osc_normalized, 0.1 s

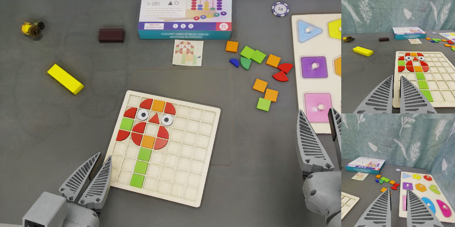R 485 -159 129, 88 6 -46, 11 -99 9, 41. L 391 235 38, 81 -14 -57, -17 -99 0, 17. Camera 338 35 623, 27 11 -96, 9 -99 -9

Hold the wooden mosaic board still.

[0.054, 0.047, -0.025, 0.023, -0.006, -0.034, 0.31, 0.000, 0.000, 0.000, 0.000, 0.000, 0.000, 0.71]
